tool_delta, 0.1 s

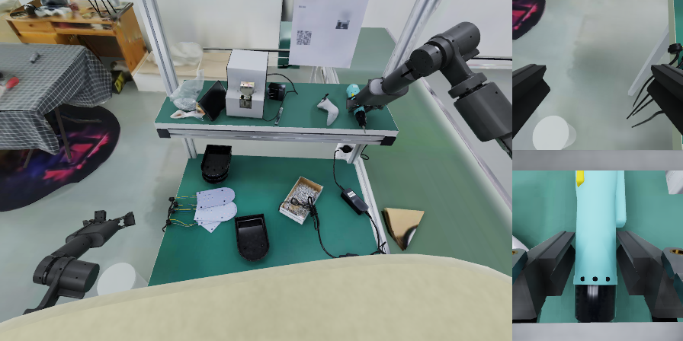R 342 505 675, 4 79 61, 100 0 -5, 35. L -484 763 412, -11 67 74, 99 2 14, 78. Base. Head -8 51. Camera 879, 0 78 63, 100 0 0

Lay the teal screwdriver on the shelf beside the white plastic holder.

R498500502500500500465 L500500500500500500500 E500500
